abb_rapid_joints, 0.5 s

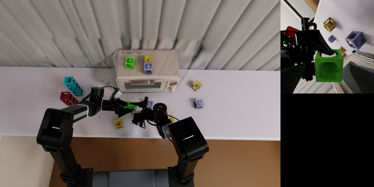R joints 19 107 30 57 -40 -56, 340 -8 141, 46 84 -29, -74 19 -64, 45. L joints -14 114 55 5 68 7, 339 7 147, 1 -96 -28, 67 22 -71, 84. Camera 56 -47 960, 41 -1 -91, -1 -100 0
T_ROB_R: MoveAbsJ [19.0,107.1,30.0,57.2,-39.9,-56.1], vmax, fine, tool0;
T_ROB_R: g_MoveTo 44.5;
T_ROB_L: MoveAbsJ [-14.4,114.0,55.2,4.5,68.5,7.3], vmax, fine, tool0;
T_ROB_L: g_MoveTo 83.5;

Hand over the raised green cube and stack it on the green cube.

T_ROB_R: MoveAbsJ [19.0,107.2,30.0,57.2,-39.9,-56.1], vmax, fine, tool0;
T_ROB_R: g_MoveTo 24.8;
T_ROB_L: MoveAbsJ [-15.9,115.2,54.8,9.3,66.4,3.5], vmax, fine, tool0;
T_ROB_L: g_MoveTo 29.5;
